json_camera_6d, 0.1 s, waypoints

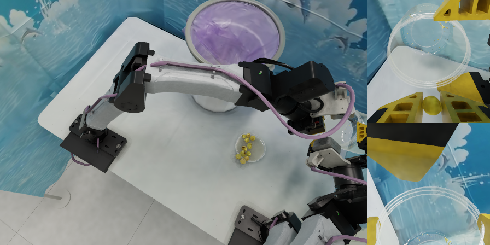R 390 27 573, 12 -89 43, 44 -34 -83, 93. L 339 -1 570, 82 31 48, -13 92 -38, 16. Camera 758, 1 -40 -92
{"right": {"position": [0.390, 0.027, 0.573], "rotation": [-0.892, -0.288, -0.349, 0.437, -0.344, -0.831], "gripper": 0.093}, "left": {"position": [0.339, -0.001, 0.570], "rotation": [0.557, -0.253, -0.791, -0.127, 0.915, -0.383], "gripper": 0.016}}

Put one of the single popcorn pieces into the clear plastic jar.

{"right": {"position": [0.390, 0.027, 0.573], "rotation": [-0.895, -0.287, -0.341, 0.428, -0.346, -0.835], "gripper": 0.086}, "left": {"position": [0.349, -0.003, 0.563], "rotation": [0.505, -0.276, -0.817, -0.134, 0.910, -0.391], "gripper": 0.012}}
